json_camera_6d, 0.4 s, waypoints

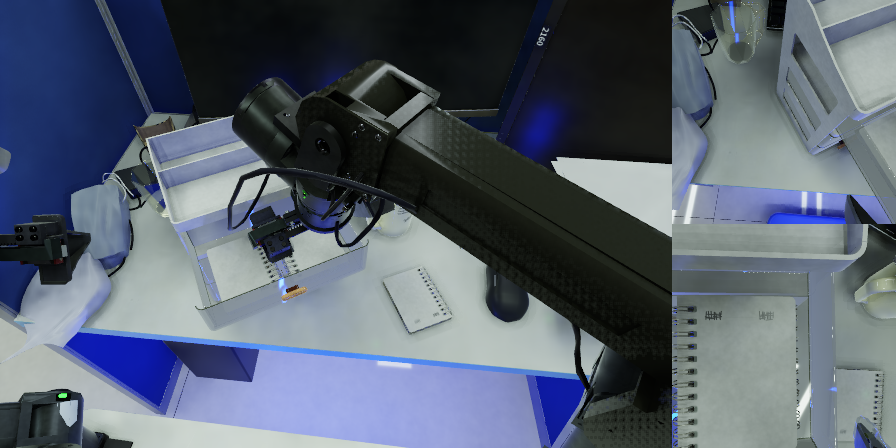R -19 1 487, -8 24 97, 90 -39 17, 87. L -308 18 395, 9 -12 99, 100 -2 -9, 88. Camera 616, 0 -62 -78
{"right": {"position": [-0.019, 0.001, 0.487], "rotation": [-0.422, -0.888, 0.183, 0.903, -0.394, 0.170], "gripper": 0.087}, "left": {"position": [-0.308, 0.018, 0.395], "rotation": [-0.035, -0.992, -0.122, 0.996, -0.024, -0.091], "gripper": 0.088}}

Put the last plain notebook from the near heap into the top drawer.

{"right": {"position": [0.053, 0.037, 0.470], "rotation": [-0.389, -0.900, 0.195, 0.916, -0.357, 0.181], "gripper": 0.089}, "left": {"position": [-0.308, 0.019, 0.395], "rotation": [-0.036, -0.992, -0.122, 0.995, -0.024, -0.092], "gripper": 0.089}}
